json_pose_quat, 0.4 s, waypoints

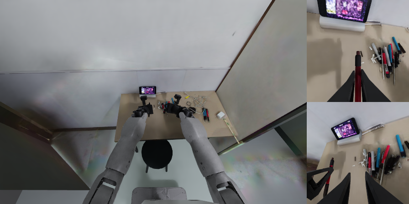R 676 -47 117, 72 45 -52, 17 -85 -50, 28. L 685 89 81, 72 -25 -64, -7 -96 28, 11. Base. Head 0 53. Camera 162 62 841, 60 -1 -80, 0 -100 1
{"right": {"position": [0.676, -0.047, 0.117], "rotation": [0.273, -0.872, 0.029, -0.404], "gripper": 0.028}, "left": {"position": [0.685, 0.089, 0.081], "rotation": [0.146, 0.906, 0.024, 0.396], "gripper": 0.011}, "base": [0.000, 0.000, 0.000], "head": [0.000, 0.924]}

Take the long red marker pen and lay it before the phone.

{"right": {"position": [0.691, -0.049, 0.112], "rotation": [0.205, -0.897, 0.013, -0.391], "gripper": 0.027}, "left": {"position": [0.666, 0.122, 0.065], "rotation": [0.025, 0.927, 0.003, 0.374], "gripper": 0.000}}
